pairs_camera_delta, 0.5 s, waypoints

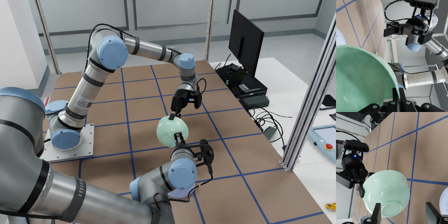R 54 131 976, 5 -11 99, 24 97 10, 64. L 16 28 1107, -33 64 -69, -10 -75 -65, 3. Camera 915, 0 -81 -59

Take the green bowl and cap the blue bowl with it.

R: position x=+0 y=-1 z=+0 rotation rx=+0.4 ry=-0.2 rz=+0.2 grip=+1 | L: position x=+36 y=+21 z=-52 rotation rx=-20.2 ry=-16.0 rz=-2.5 grip=-3
